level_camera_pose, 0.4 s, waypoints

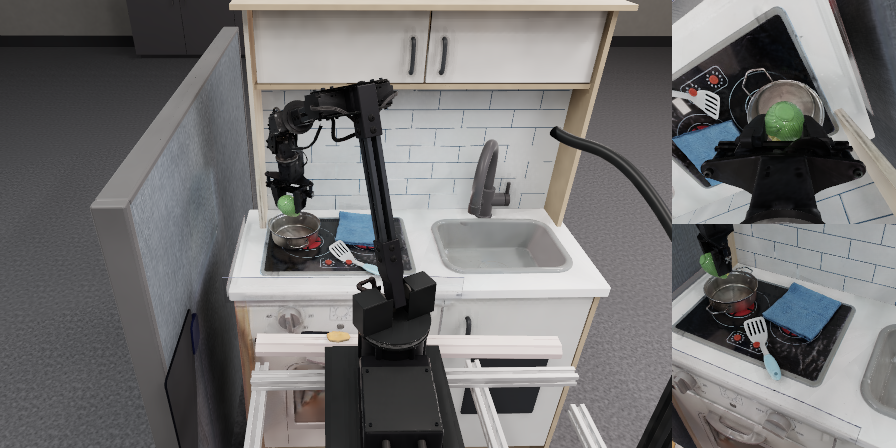R -82 486 858, 4 100 6, -89 0 46, 35. Camera 576, 0 53 85, 100 -1 0
R480622464504600506411500546035

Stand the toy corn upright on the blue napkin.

R488619467500599488400500506000
